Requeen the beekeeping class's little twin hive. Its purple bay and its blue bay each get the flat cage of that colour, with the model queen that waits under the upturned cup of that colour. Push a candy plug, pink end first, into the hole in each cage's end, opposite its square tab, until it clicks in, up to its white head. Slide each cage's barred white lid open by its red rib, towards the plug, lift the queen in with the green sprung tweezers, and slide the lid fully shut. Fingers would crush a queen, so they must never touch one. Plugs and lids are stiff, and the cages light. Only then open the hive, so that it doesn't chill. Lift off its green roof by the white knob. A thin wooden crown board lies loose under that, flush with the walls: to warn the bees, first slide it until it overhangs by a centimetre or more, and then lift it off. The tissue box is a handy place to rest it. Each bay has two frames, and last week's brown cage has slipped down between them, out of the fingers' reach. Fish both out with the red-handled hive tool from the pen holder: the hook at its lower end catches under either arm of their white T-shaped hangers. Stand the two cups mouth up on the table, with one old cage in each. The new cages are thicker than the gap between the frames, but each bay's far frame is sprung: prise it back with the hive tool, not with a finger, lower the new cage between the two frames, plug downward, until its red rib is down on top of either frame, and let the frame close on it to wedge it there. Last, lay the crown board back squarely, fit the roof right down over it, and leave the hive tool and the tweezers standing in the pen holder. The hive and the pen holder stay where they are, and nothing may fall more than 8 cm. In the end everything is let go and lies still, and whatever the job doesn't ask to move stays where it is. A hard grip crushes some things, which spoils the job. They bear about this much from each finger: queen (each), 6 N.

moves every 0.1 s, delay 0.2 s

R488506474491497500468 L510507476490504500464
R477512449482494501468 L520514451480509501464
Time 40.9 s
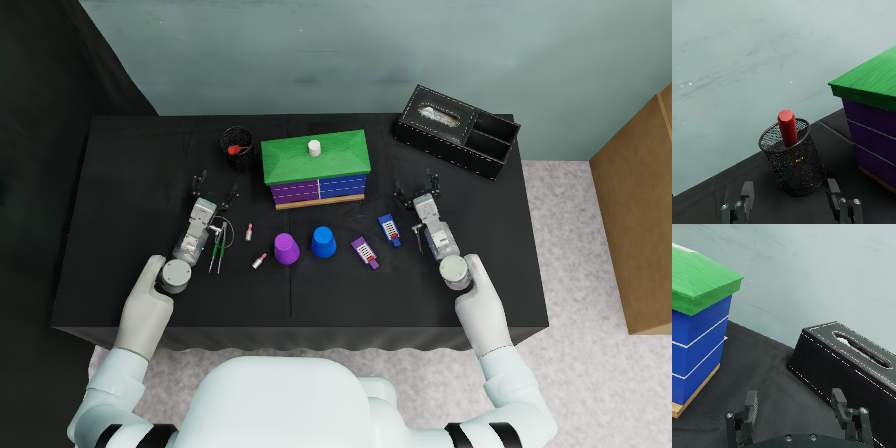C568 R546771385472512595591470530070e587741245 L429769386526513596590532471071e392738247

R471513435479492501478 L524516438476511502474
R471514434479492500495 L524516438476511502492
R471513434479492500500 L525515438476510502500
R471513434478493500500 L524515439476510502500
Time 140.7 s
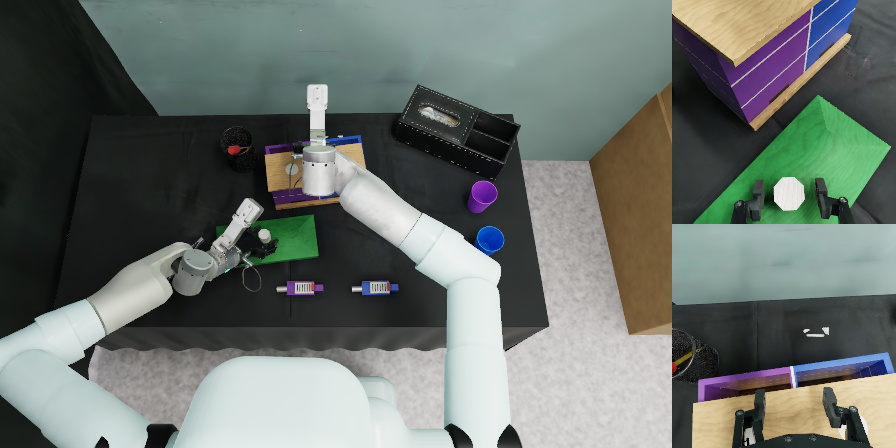C568 R487746390491571570598518494054e559710300 L457784355544571556579500438050e373703270

R500509457514516528471 L480468482499499500500
R501511465514515529480 L475460507498495501500
R500514468513514530500e510537463 L477460534497493502500
R501516474512512530500 L479459552498492503500
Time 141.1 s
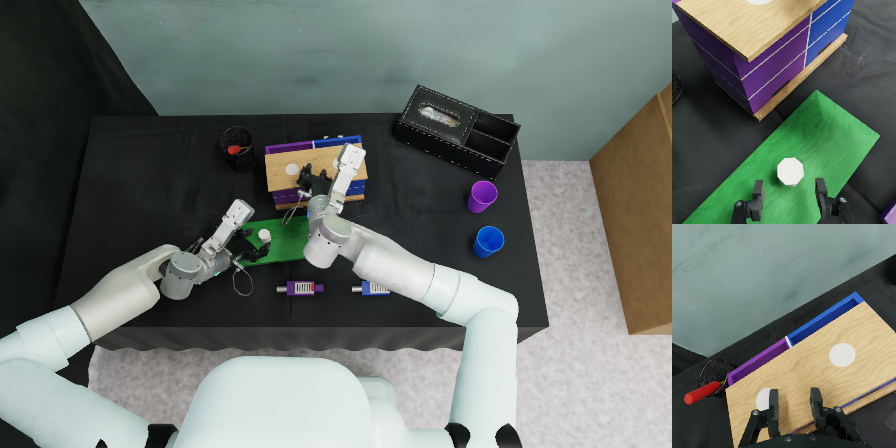C568 R488745374488547587578558479026e569726287 L451776351542573554580498440050e371699268

R501517479513510530500 L481460554498492502500
R503520487513508532500 L482461555498491502500
R504524494512507532500 L481461555498491502500
R506524503510505528500 L481461555498491502500
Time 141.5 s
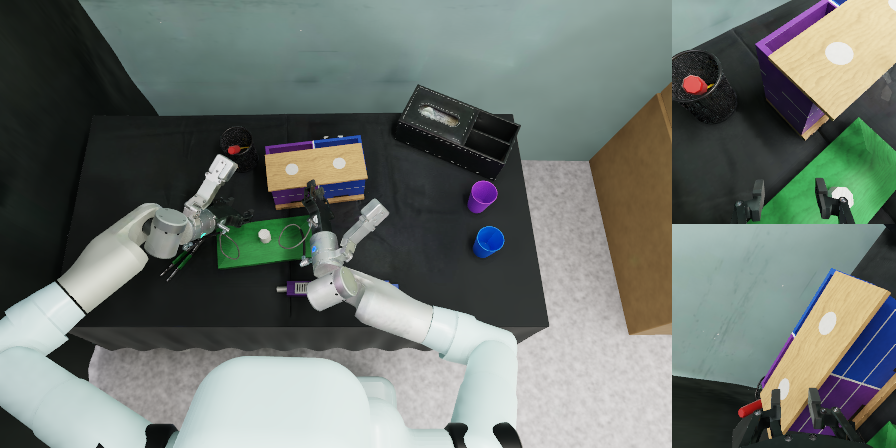C568 R488748367485521597540591487026e569739272 L442762371532578554587498451050e374695275

R504523507508504524500e472527456 L481461554498491502500e523493532
R504517508506503518500e473520465 L485466547498492502500
R503517504503502513500 L488471540499493501500
R502509502501501506500 L492479529499495500500
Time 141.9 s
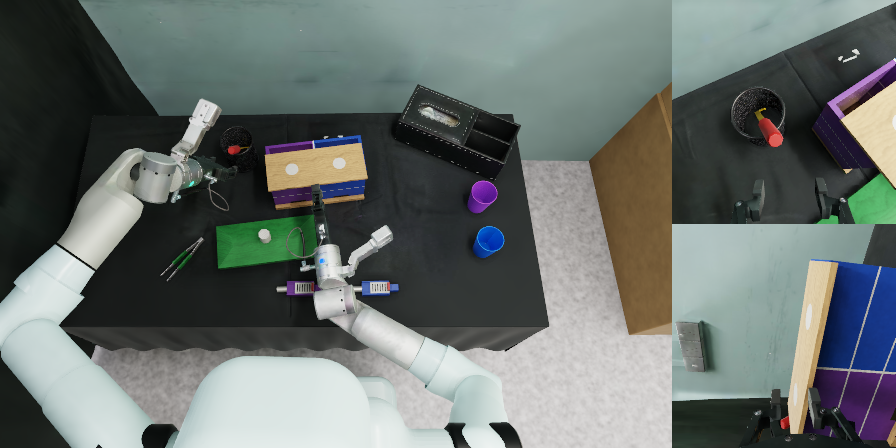C568 R489754369485501599505600500026e563748258 L434749390522581554592500462050e381692286

R501505501 L493484522500496500500
L497491511e506488508
L500496504e502490503
L499499501
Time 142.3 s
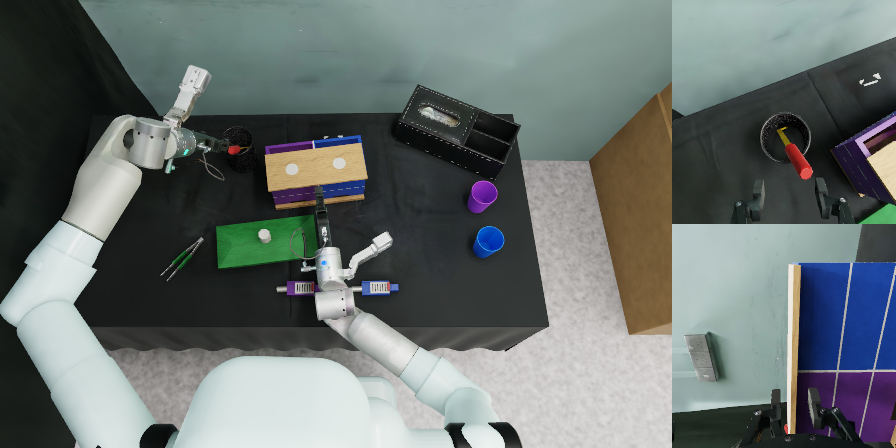C568 R490756370486500599500600501026e560751254 L431743399520582554594499467050e386689292

L498499501
hold
hold
hold
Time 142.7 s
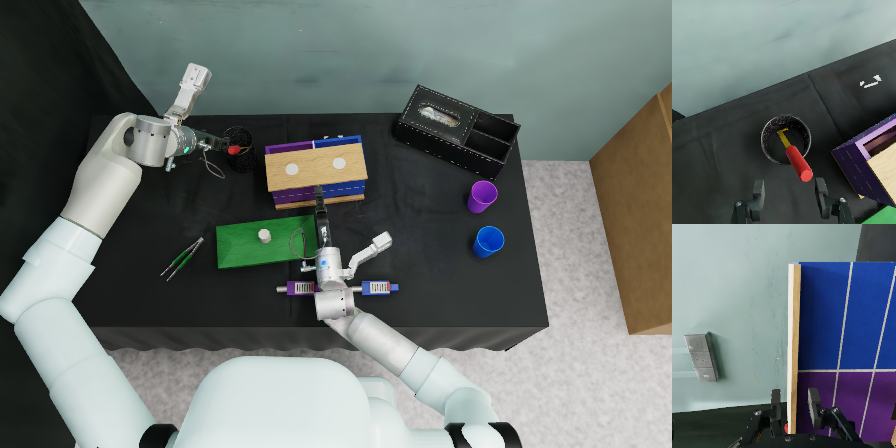C568 R489756370486500599500600500026e559751255 L431742399519582554594500467050e386688293

hold
R499499508
R497500516
R498499520
R498498519
R499498515
R498498512
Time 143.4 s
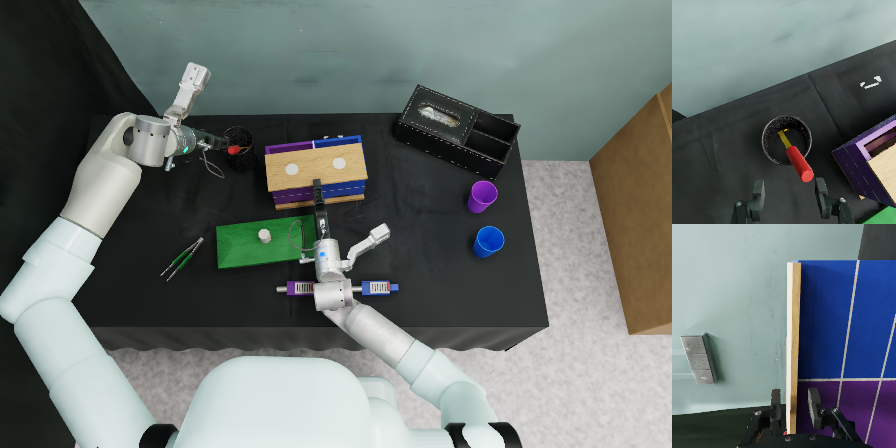C568 R488757377486500599500600500026e557750258 L431742399519582554594500467050e386688293

R499499506
R500499502
R500500500500500500474
R500500500500500500474
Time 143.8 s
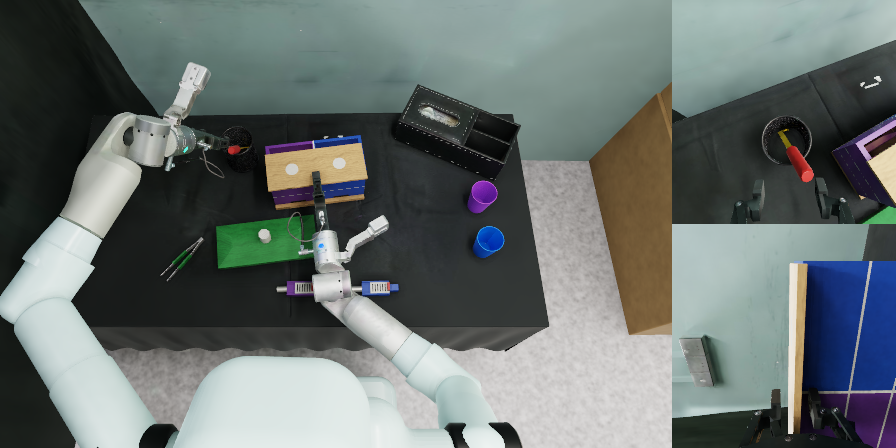C568 R488756379486500599500600500026e555750260 L431742399519582554594500467050e386688293

R500500500500500500485
R500500500500500500495
R500500500500500500495
R500500500500500500495
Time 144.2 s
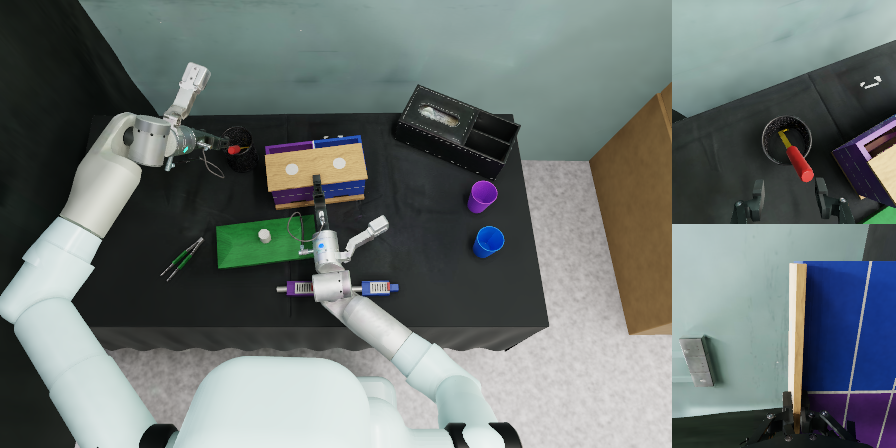C568 R488756379486500599500600500006e556749260 L431742399519582554594500467050e385688291

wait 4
R504486495500501500495 L502509499510508499500
R508473489 L503517497520517498500
R522457500502505500495 L499529489522519500500
R535451513501509500495 L499531488523517500500
R546450524502511500495 L501530489524516500500
R550453527503512500495e506492514 L500532488524514501500
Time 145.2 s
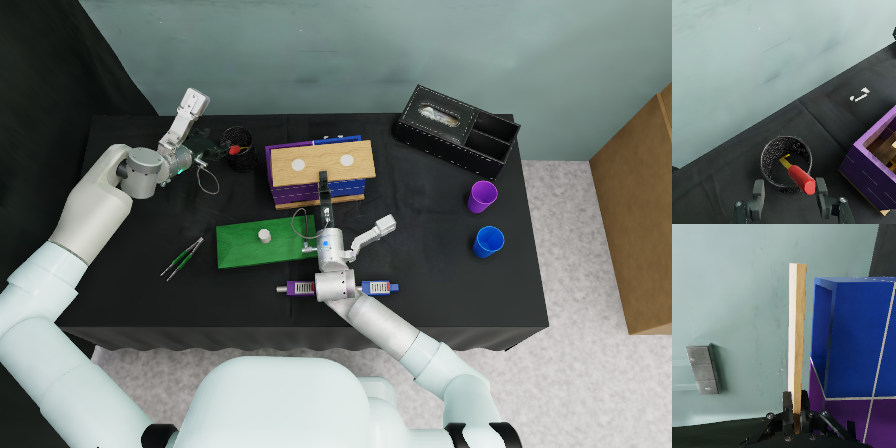C568 R496745380494502600500600498006e560748262 L433747400536559572584514447050e378693282

R556470530502514500495e500496509 L502532491524512502500
R558482531501514501495 L502533494525511502500
R560500532500514500495 L508526506515507501500
R561508532501515500495 L512523515503502501500
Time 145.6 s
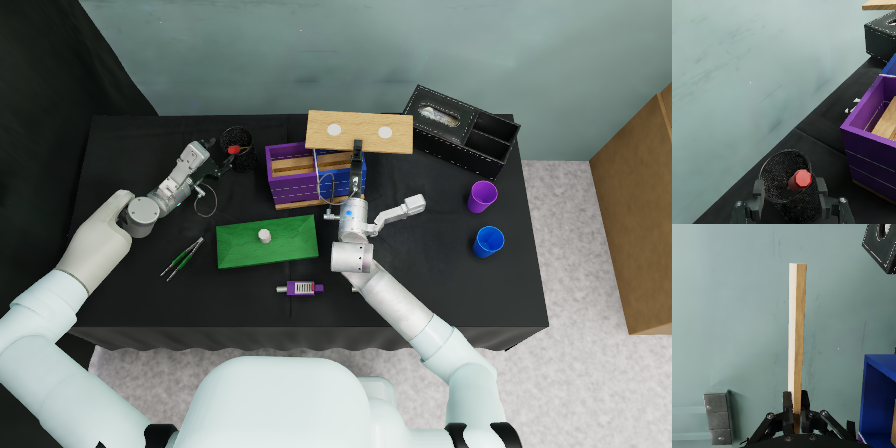C568 R517732391511500599500600500006e561745267 L434755398551529581572538442050e377700278

R559523530500515500495e482501504 L515508519
R554530528500513500495e478501505 L513504515
R548544524499512501495 L507501509
R544551522499511501495 L504499503
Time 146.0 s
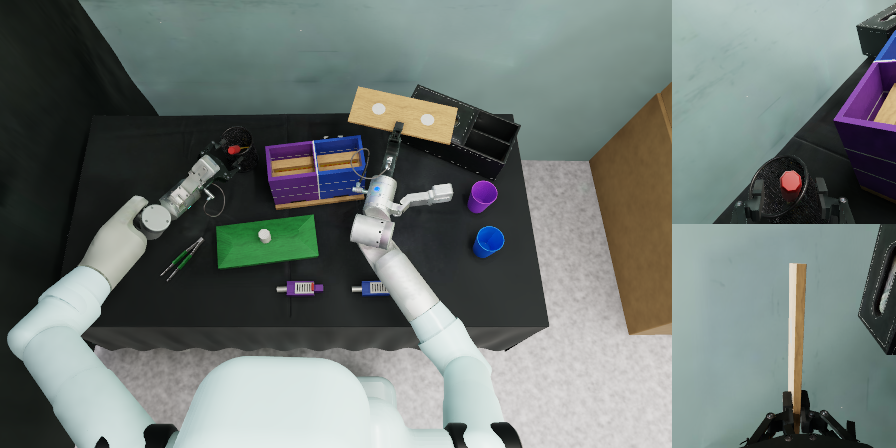C568 R540739403530498595500600502006e557744271 L437762403552527581570540441050e383706283

R536553519499509501495 L501499501
R533552517498509500495 Le501504498
R519537511498506500495
R507520507
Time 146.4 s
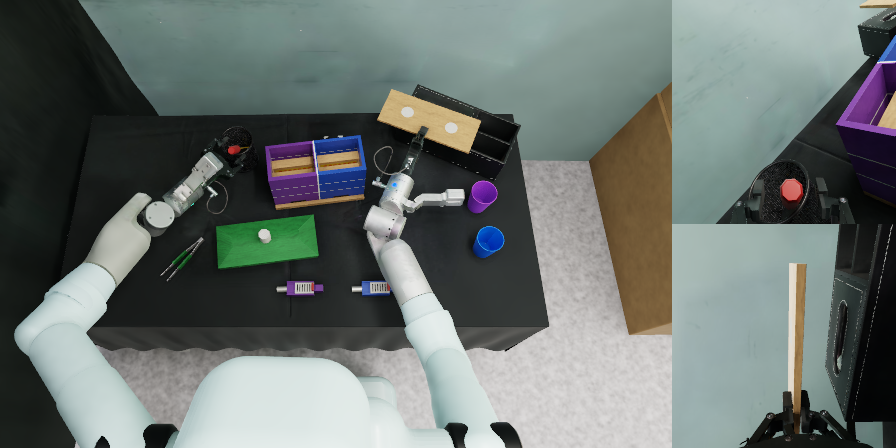C568 R556759411543499590500600501006e549742276 L438762404552527581570541441050e384707284

R501511504
R502513503
R501514502
R500513502
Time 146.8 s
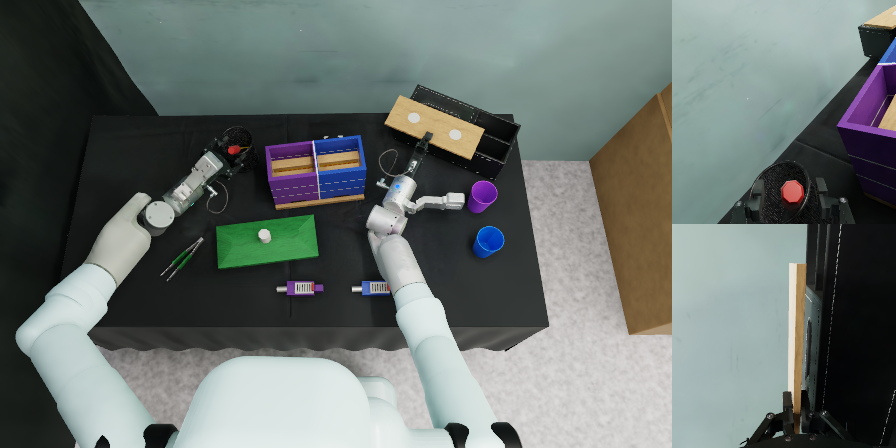C568 R558767413545500590500600500006e544738281 L438762404552527581570540441050e384707283

R500507502
R500502501
hold
hold
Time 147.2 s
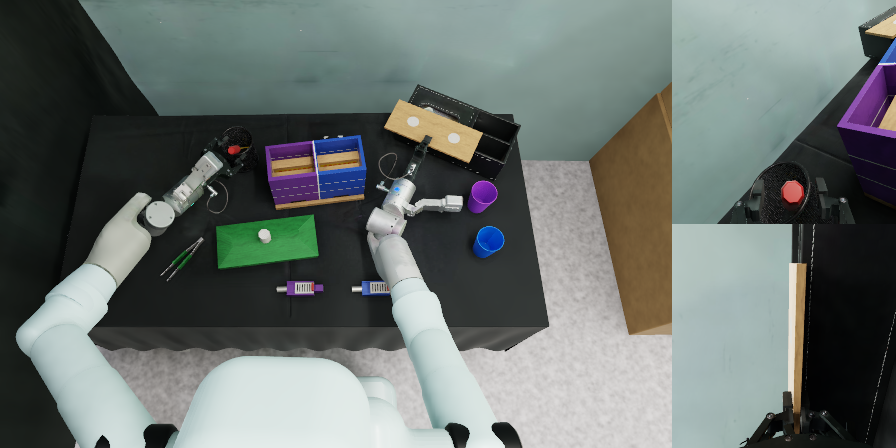C568 R559770413545500589500600500006e542736284 L438762404552527581570540442050e384707283

hold
L500500500500500500460
L500500500500500500460
L500500500500500500461
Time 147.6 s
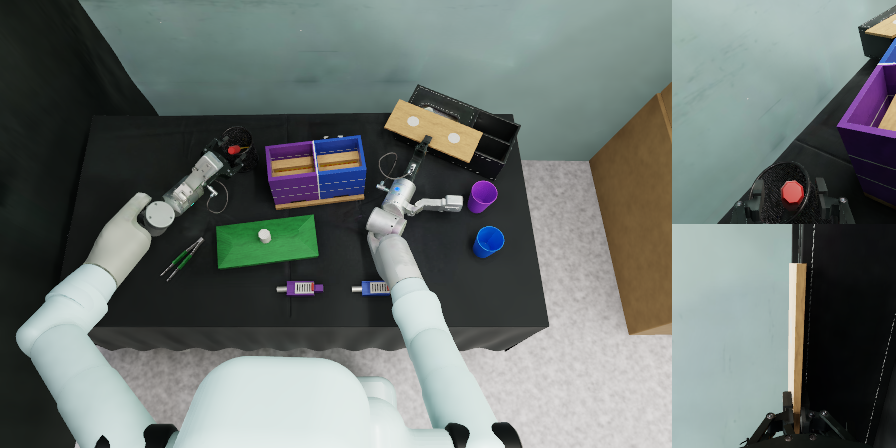C568 R559770413545500589500600500006e542736284 L438762404552527581570540442039e384707283

L500500500500500500481
L500499500500500500483
L500499500500500500483
L500500500501500500483
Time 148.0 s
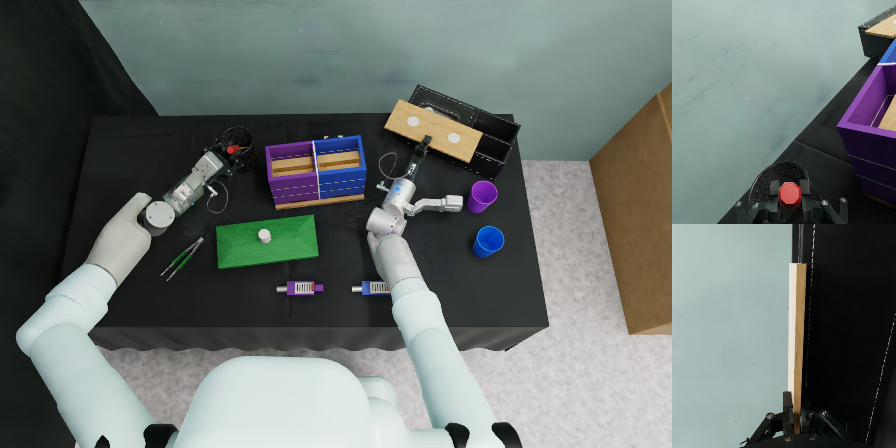C568 R558770413545500589500600500006e542736284 L438762404552527581570540442019e384707283

hold
hold
hold
hold
R500500500500500500521 L497493501496500499490
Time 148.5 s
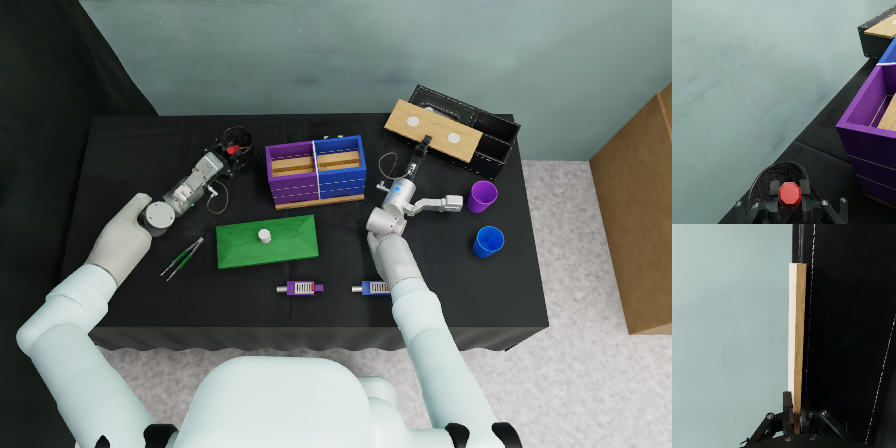C568 R558770413545500589500600500006e542736284 L438762404552526581570541442019e384707283

R500500500500500500521 L495487501492500499490
R500500500500500500517 L495479501491500500490
L496473501492500500490
L498466501494500499490
L499463500495500499490
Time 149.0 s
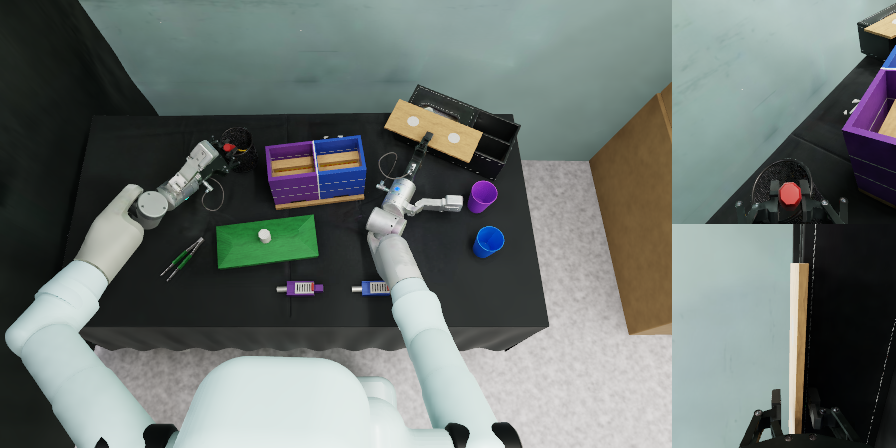C568 R558770413545500589500600500025e542736283 L437757404552537577571532437019e381702283

R496500491 L500460500496501500490
R492500483 L501459501496501500490
R487502474e514521473 L500457502496500499490
R486503470e516519472 L501456502496500499490
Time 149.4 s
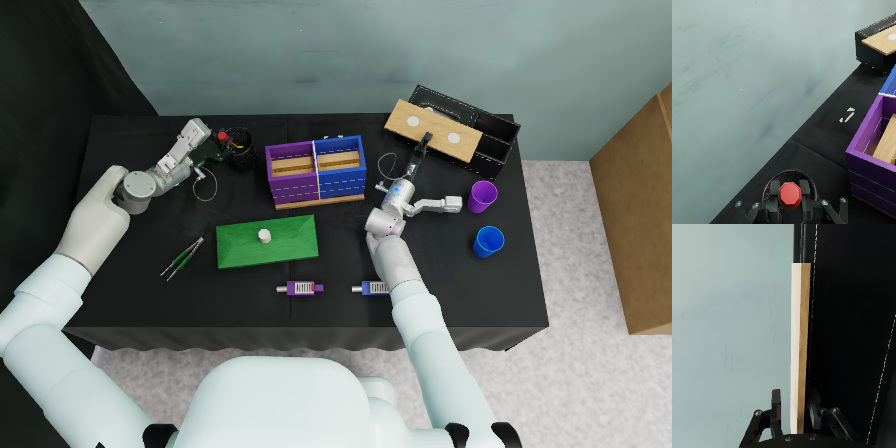C568 R557769411545500589499600500025e544739280 L436744403552543574570527434019e378695282

R484500474495496490500 L509453493490498498490
R486499478490494483500 L519450483484495497490
R488494484485492473500 L525451479484495497490
R488493488482490467500 L524457479485495498490e505489507
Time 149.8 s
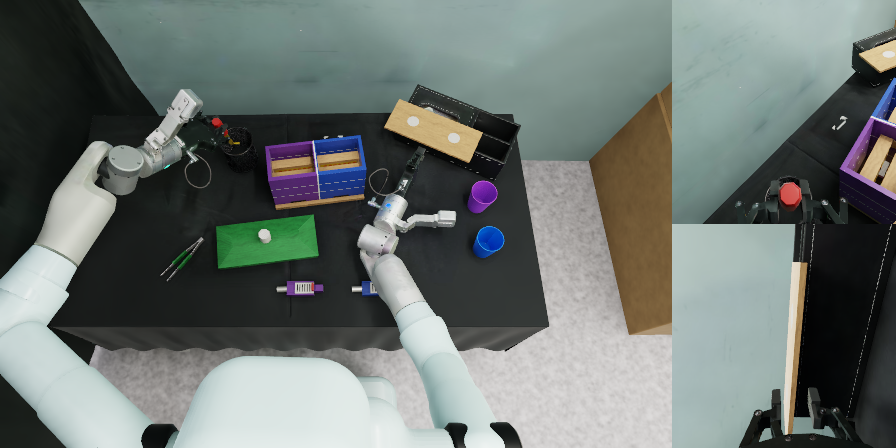C568 R552769401542502591511599493025e553744272 L439729400550554568574513434019e377689283

R490488492482489464522 L519469484489496499490e506495508
R491487493482489464522e543479509 L518476488493497499490
R491486494483488464515e535480506 L509488494496499499490
R492489492483489465500 L505494499
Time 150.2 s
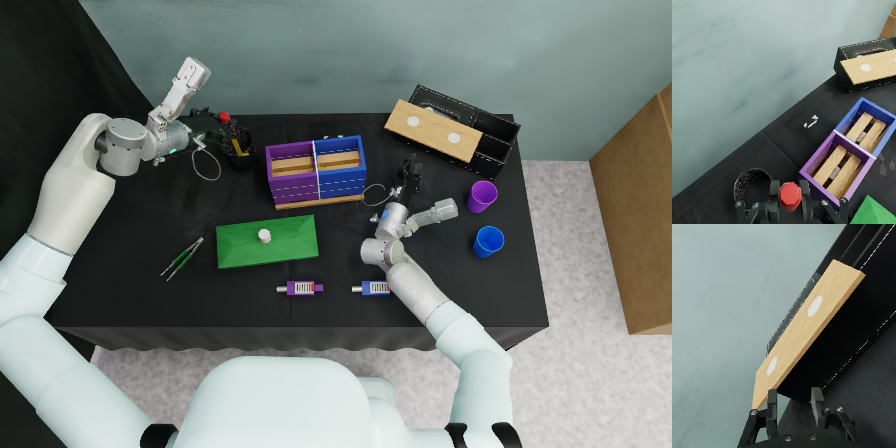C568 R547767396533511594557577471044e571739273 L446717393546565560579501439019e378684285

R493489492484488464500
R492488493485486464500
R493489493486485464500
R493488493486484465500 Le499493499
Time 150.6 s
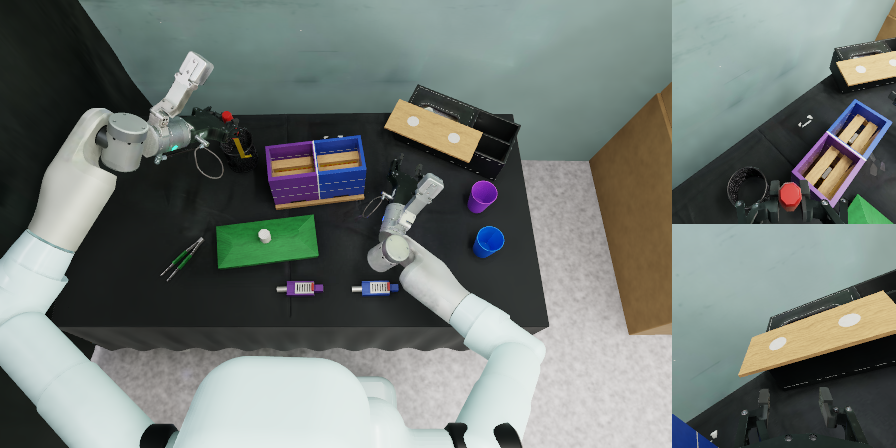C568 R544765393524521595591530471047e583730276 L447715393547565560579499438019e379684286

R493488493487484465500 Le498493499
R493487494489483465500e517478503 L498499500
R493488493490481465500e516478503
R493490492491481465500
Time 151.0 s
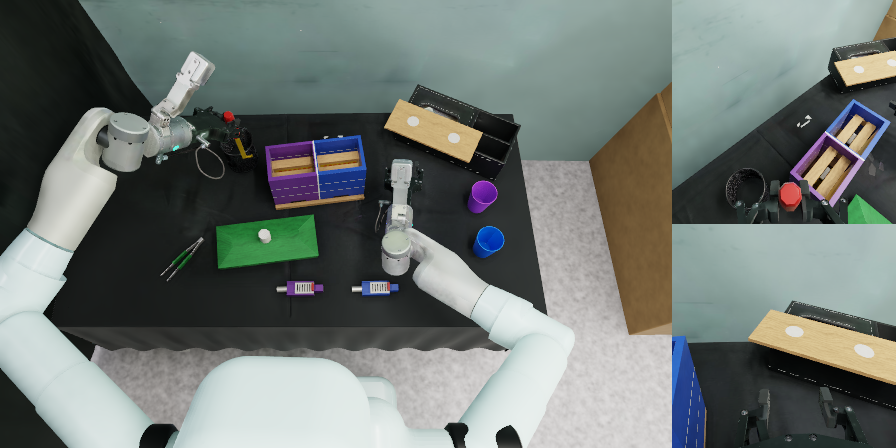C568 R540761390514530594597476494047e591720278 L448715393548565560578500438019e379682286

R494489493492480465500
R493489493492479466500
R495488494494479466500
R494488494495478466500
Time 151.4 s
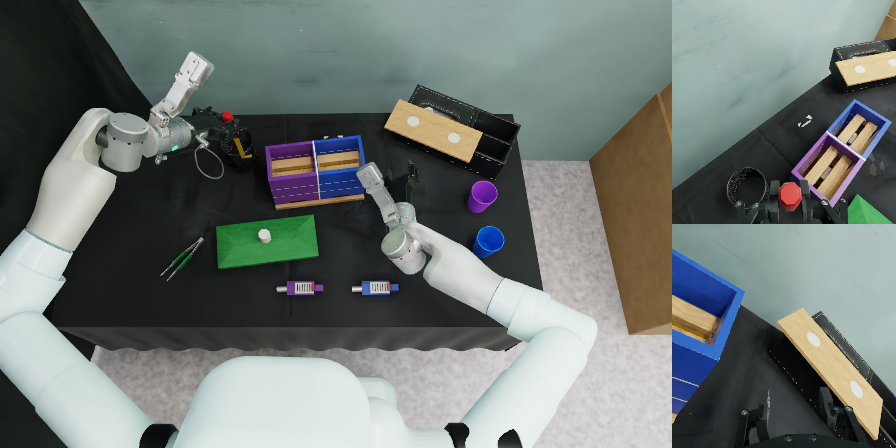C568 R536759386503540592571434526047e596709280 L447715393547565560579499438019e379682285

R494488493496477466500
R495487494497476467500
R496487494498476467500 Le499493499
R496487495499475467500 Le499493499
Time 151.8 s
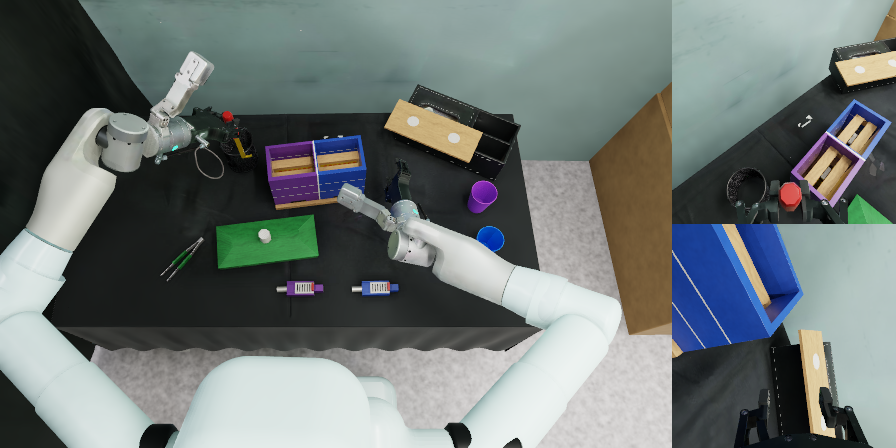C568 R532756382493548588520415548047e598694284 L447715393547565560579499438019e379682285

R494487495500474468500 L498499501
R494487495501473469500e495458502
R494487494502472469500e496465499
R495489493502472470500
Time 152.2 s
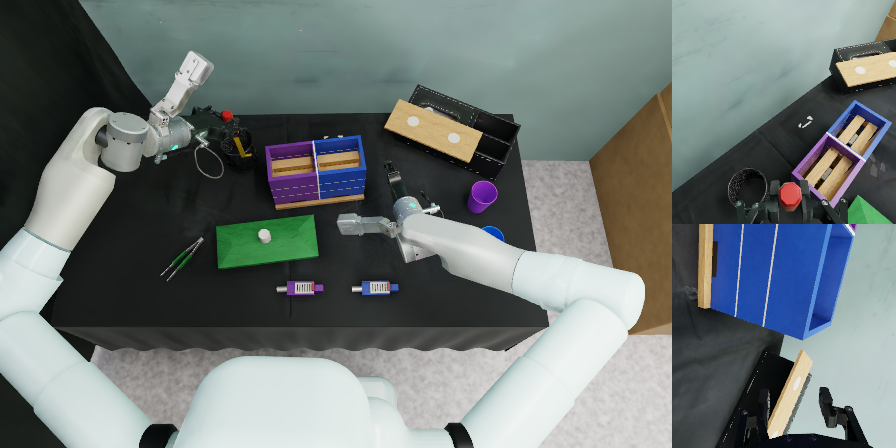C568 R529753379483554582462419546047e597676286 L447715393547565560579500438019e379681285

R494489493503471471500
R494489494504471471500e498478495
R495489494506471472500e502487493
R495490494506470475500
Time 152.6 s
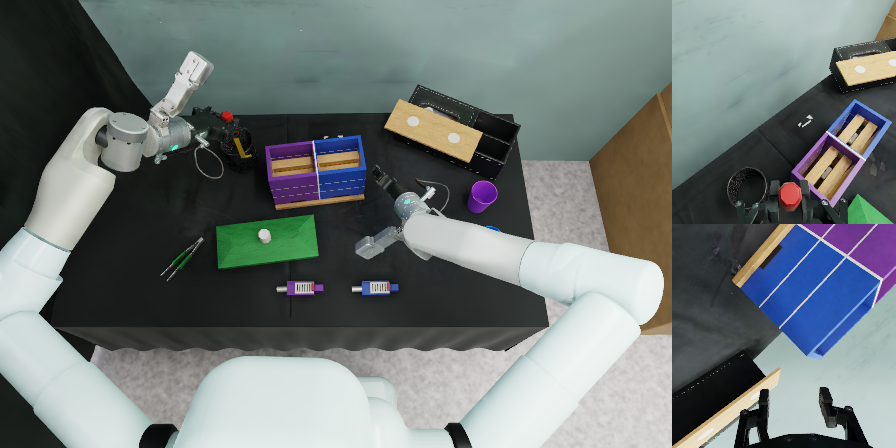C568 R525750376474561575418445516047e595664286 L447715393547565560579500438019e379680285

R496491494506470475500
R496490495507469475500e500489495
R496491496506473478500e504498495
R497492498505479483500
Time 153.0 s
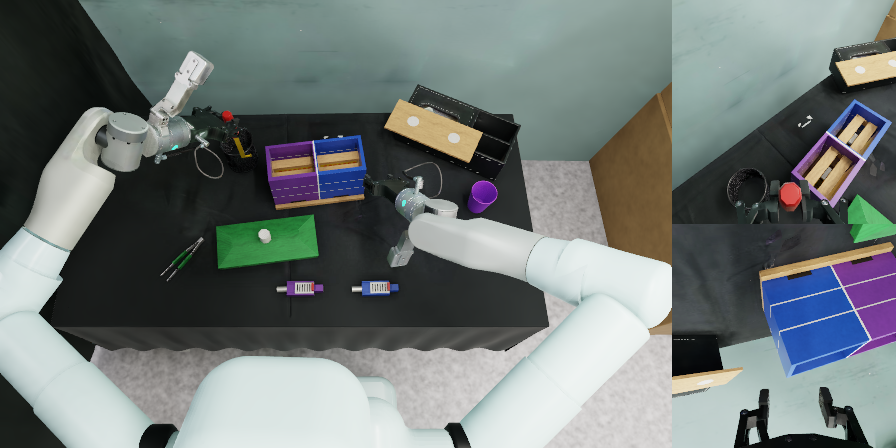C568 R522747372465567566407479471047e595658284 L447715393547565560579499438019e379680285

R496494498504484488500
R498495499503488491500e504504498
R501498499501494495500e507509498 Le499495499
R501499501 Le499495499
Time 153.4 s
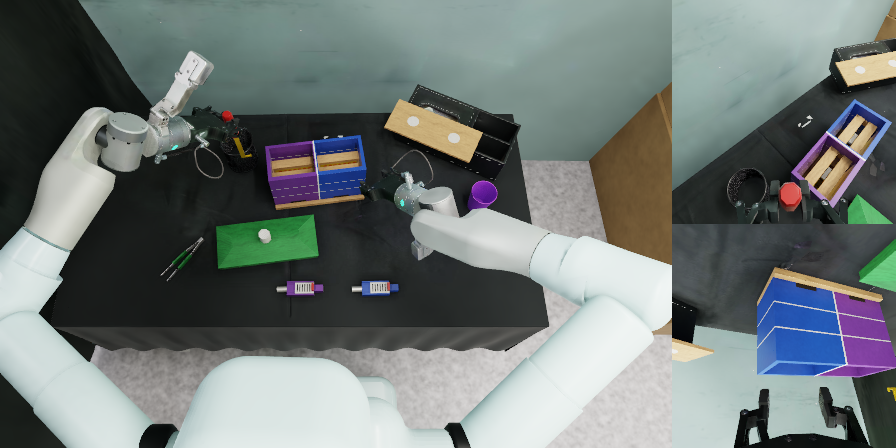C568 R520744370462570560415500447047e595657283 L447715393547565560579499438019e379680285

hold
R502501501
hold
hold
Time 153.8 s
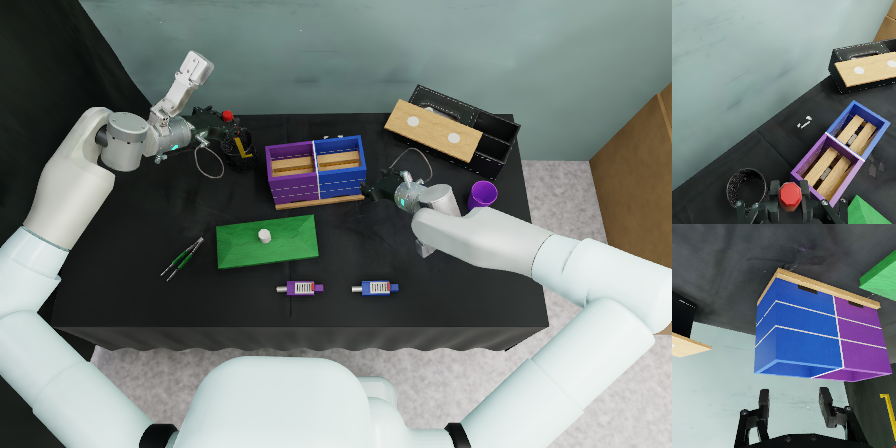C568 R520744370462571560416500446047e596659283 L448715393548565560578499438019e378679285

hold
hold
hold
hold
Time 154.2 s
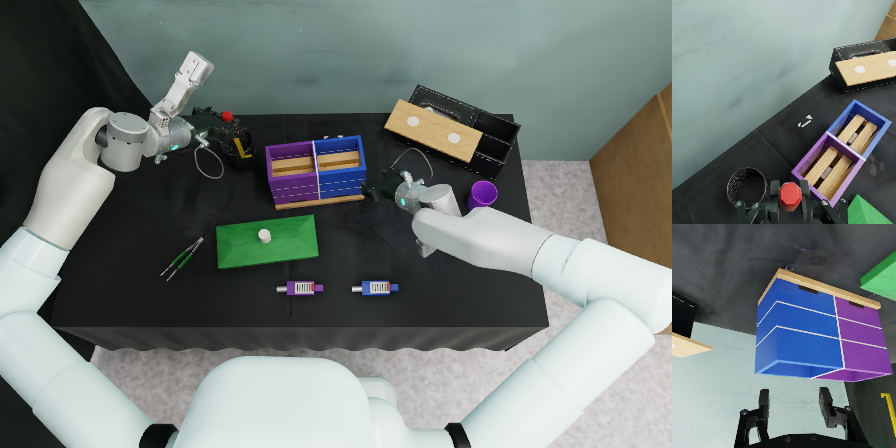C568 R520744371462570560416500446047e596659283 L447715393547565560578499438019e379679286

hold
L528503498
L556506496501501500490
L559511492500504500490
L538514494500503500490
L515516498
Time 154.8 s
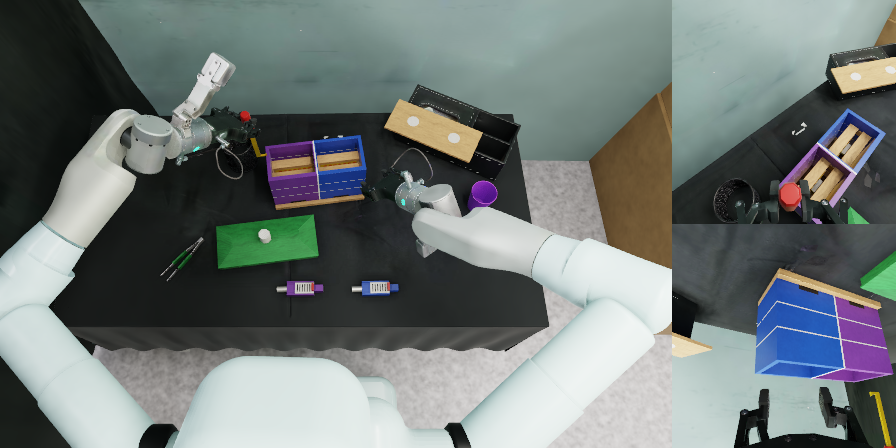C568 R521744371462570560416500446047e596659283 L462717392548564560578500438019e382681289

L507520497
L502523498
L501525498
L501516498
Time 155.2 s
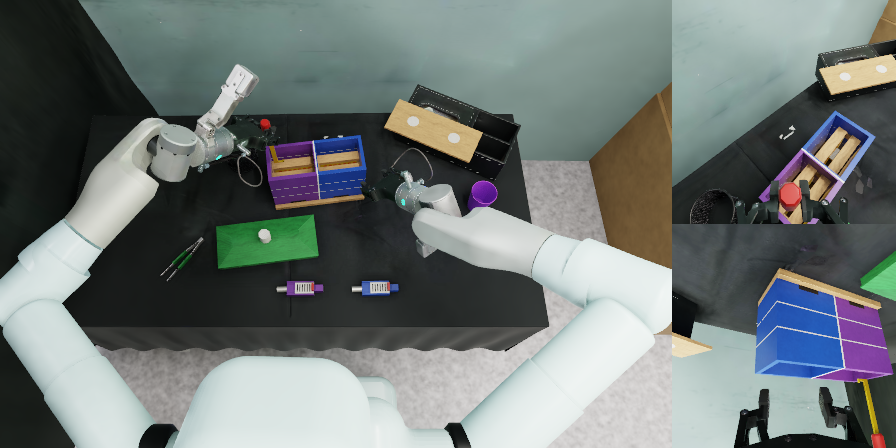C568 R521744371462570560416500446047e596659283 L465723392548564560578500437019e385684291

L501507498
hold
hold
L501503500
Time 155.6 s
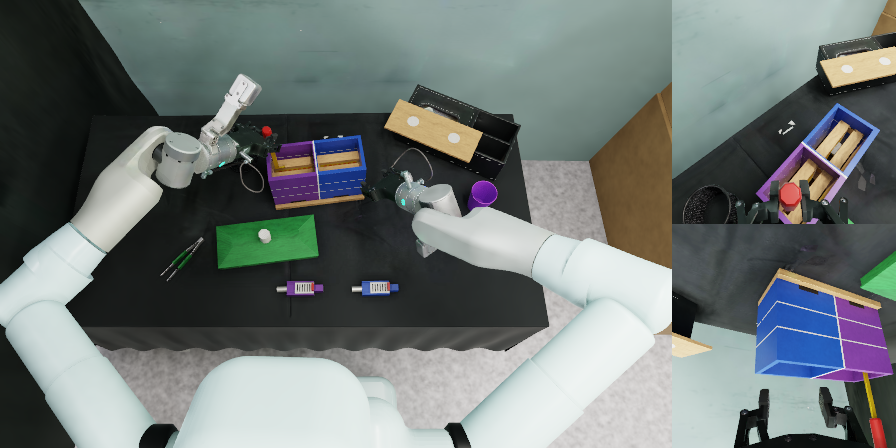C568 R521744371462570560416500446047e596659283 L465727391548564560578500437019e384686291

L500506500
L500507499
L500508499
L500509500
L500509500
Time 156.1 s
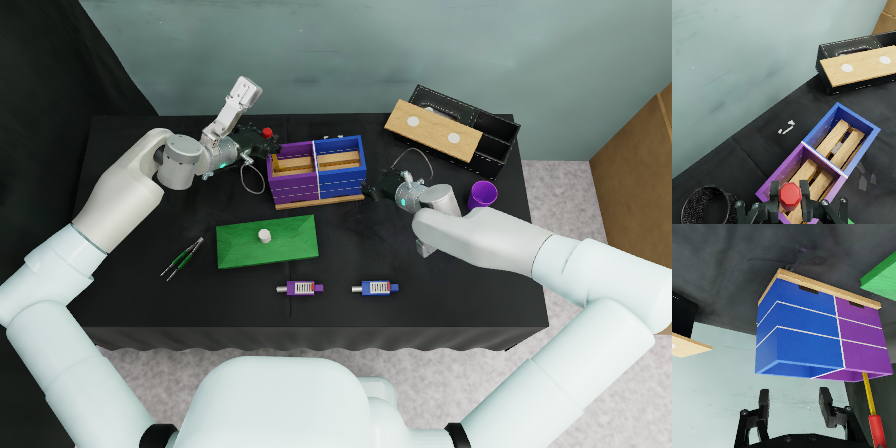C568 R521744371462570560416500446047e596659283 L466729391548564560578500437019e384686291

L500509500
L500508500
L500508500
L500508500
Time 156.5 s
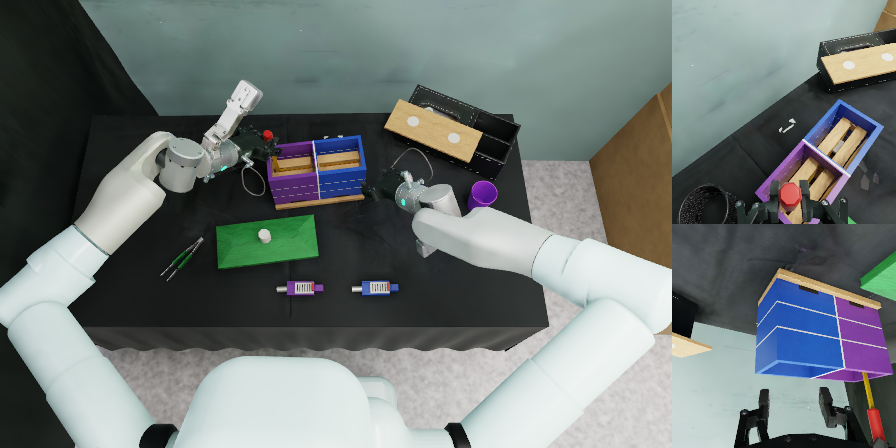C568 R521744371462570560416500446047e596659283 L465732391548564560578500437019e385687291

L501509500
L501508499
L501508499
L500508500
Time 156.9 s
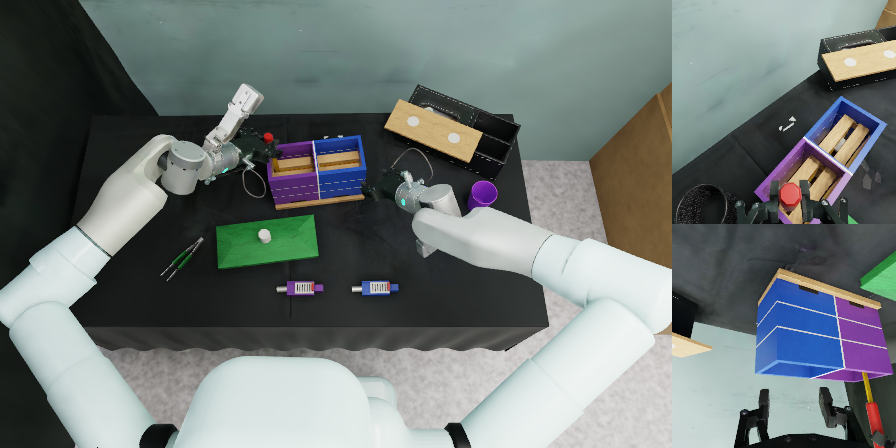C568 R521744371462570560416500446047e596659283 L465735392548564560578500437019e385688291

L500509500
L500509500
L501509500
L501508500
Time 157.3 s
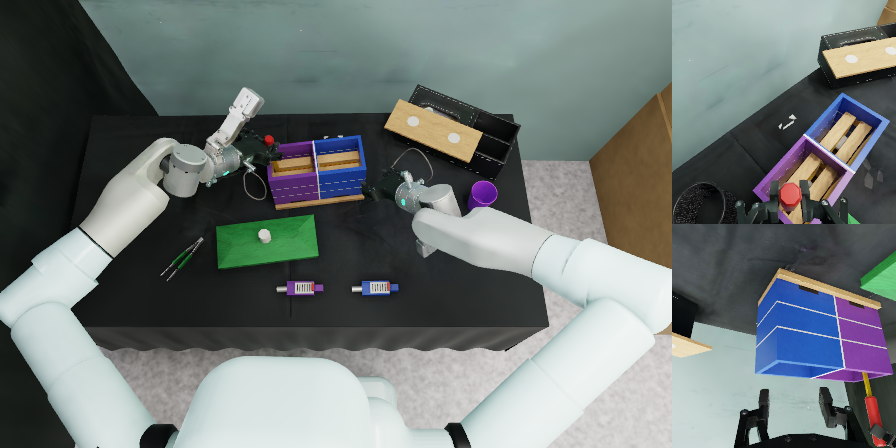C568 R521744371462570560416500446047e596659283 L465737392548564560578500437019e385689291

L504505500
L507502501
L507501501
L507501501
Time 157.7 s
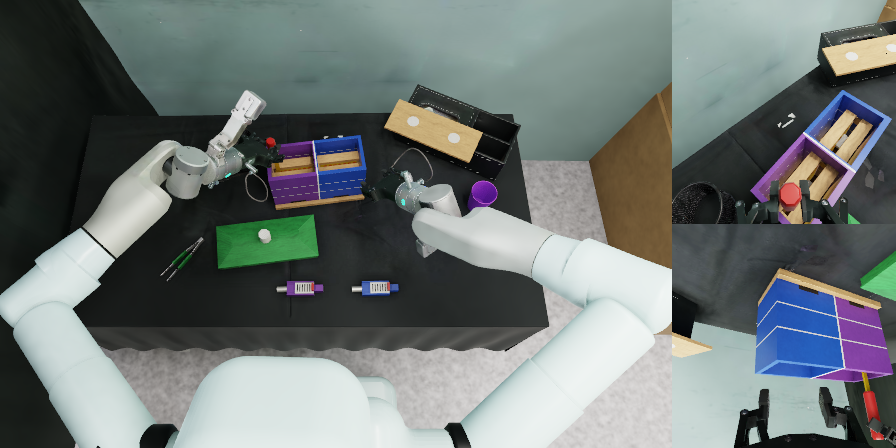C568 R521744371462570560416500446047e596659283 L467739392548564560578500437019e386690292

L507501501
L507501500
L504501500
hold
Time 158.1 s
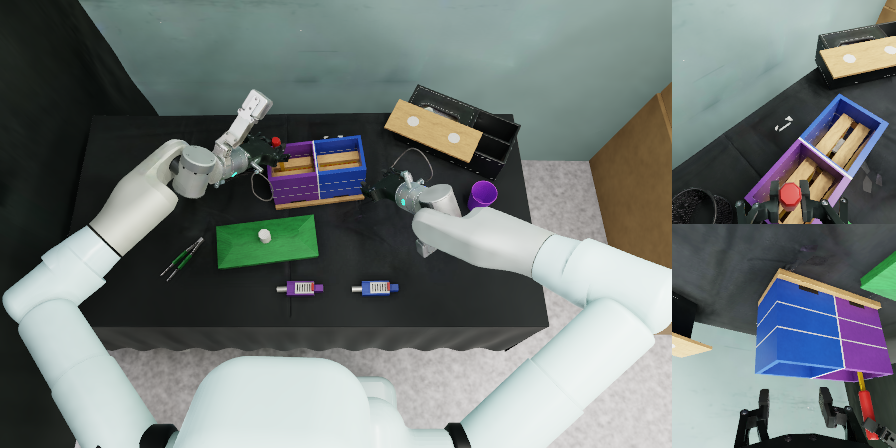C568 R521744371462570560416500446047e596659283 L469739392548564560578501437019e387690293

hold
hold
L500496500
L500492500
L500486501
